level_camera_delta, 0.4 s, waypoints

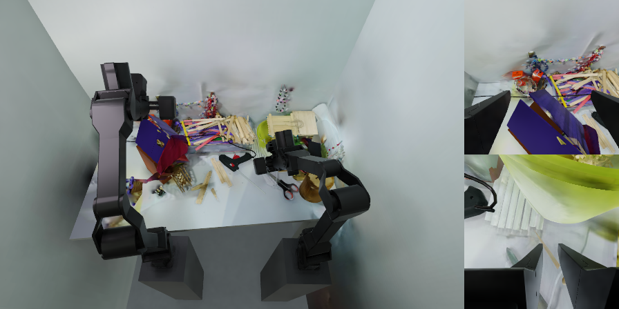R 179 841 530, -11 86 50, 98 0 22, 16. L -233 534 531, 3 66 75, 100 -2 -2, 86. Camera 863, 1 83 56, 100 -2 0

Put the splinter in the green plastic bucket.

R502499498500466500507 L496494500500500500500
